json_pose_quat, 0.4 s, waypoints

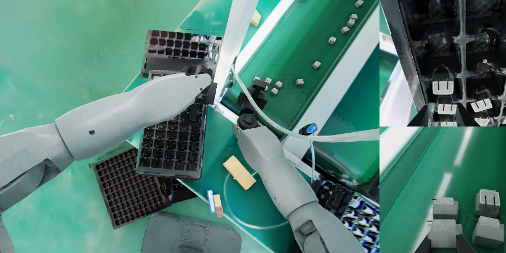R 799 -109 -3, 89 -13 -45, -15 -99 0, 17. L 671 95 149, 18 -1 -98, 1 100 -1, 23. Camera 404 68 918, 20 5 -98, 19 -98 -1
{"right": {"position": [0.799, -0.109, -0.003], "rotation": [0.037, 0.848, -0.064, 0.525], "gripper": 0.017}, "left": {"position": [0.671, 0.095, 0.149], "rotation": [0.089, 0.003, 0.996, -0.003], "gripper": 0.023}}

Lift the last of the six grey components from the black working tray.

{"right": {"position": [0.800, -0.109, -0.001], "rotation": [0.036, 0.847, -0.064, 0.526], "gripper": 0.010}, "left": {"position": [0.670, 0.095, 0.147], "rotation": [0.089, 0.004, 0.996, -0.002]}}
